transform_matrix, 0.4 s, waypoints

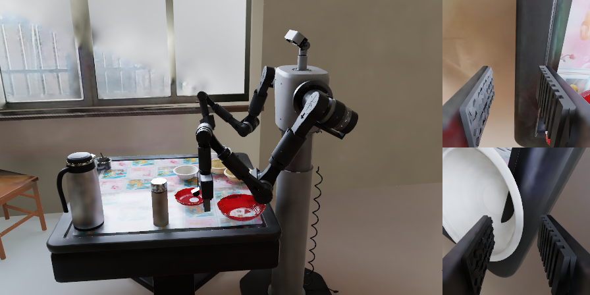R 387 -512 93, -16 44 -89, 30 -83 -46, 31. L 480 434 145, -3 1 -100, 2 -100 -1, 30. Camera 567 1775 878, -10 -93 -34, -99 11 0
right matrix: 0.941 0.295 -0.163 0.387 0.337 -0.835 0.435 -0.512 -0.008 -0.465 -0.885 0.093; gripper: 0.031
left matrix: 1.000 0.016 -0.027 0.480 0.017 -1.000 0.011 0.434 -0.026 -0.011 -1.000 0.145; gripper: 0.030

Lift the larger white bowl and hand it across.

right matrix: 0.942 0.293 -0.164 0.377 0.336 -0.835 0.437 -0.497 -0.009 -0.466 -0.885 0.056; gripper: 0.030
left gripper: 0.029
